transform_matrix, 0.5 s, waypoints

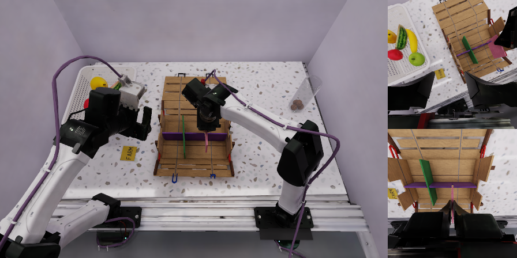R 290 -32 142, 40 0 -92, -1 -100 -1, 4. L 258 200 232, 69 -28 -66, -38 -92 -2, 84. Camera -118 14 850, 50 0 -87, 0 -100 0
right matrix: 0.918 -0.008 0.396 0.290 -0.010 -1.000 0.003 -0.032 0.396 -0.007 -0.918 0.142; gripper: 0.004
left matrix: 0.609 -0.384 0.694 0.258 -0.266 -0.923 -0.278 0.200 0.747 -0.015 -0.664 0.232; gripper: 0.084

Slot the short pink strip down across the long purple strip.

right matrix: 0.907 -0.021 0.420 0.292 -0.021 -1.000 -0.005 -0.033 0.420 -0.004 -0.908 0.122; gripper: 0.000
left matrix: 0.609 -0.385 0.693 0.258 -0.267 -0.923 -0.278 0.201 0.747 -0.016 -0.665 0.232
